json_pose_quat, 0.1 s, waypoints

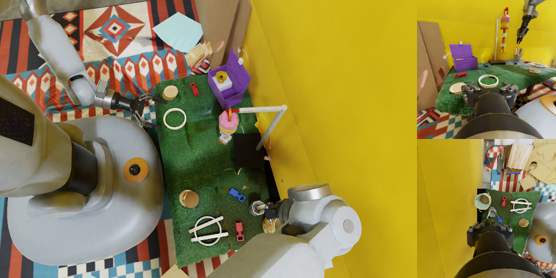R 610 -229 167, 5 17 -98, -100 -4 -6, 18. L 331 181 22, 89 -34 -31, -36 -93 0, 99. Camera 422 -247 848, 7 34 -94, 98 -19 0
{"right": {"position": [0.610, -0.229, 0.167], "rotation": [0.081, -0.720, 0.688, 0.041], "gripper": 0.018}, "left": {"position": [0.331, 0.181, 0.022], "rotation": [0.107, 0.797, -0.146, 0.576], "gripper": 0.099}}

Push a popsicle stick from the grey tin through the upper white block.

{"right": {"position": [0.611, -0.230, 0.167], "rotation": [0.085, -0.717, 0.691, 0.039], "gripper": 0.017}, "left": {"position": [0.353, 0.174, 0.016], "rotation": [0.104, 0.796, -0.147, 0.578], "gripper": 0.102}}
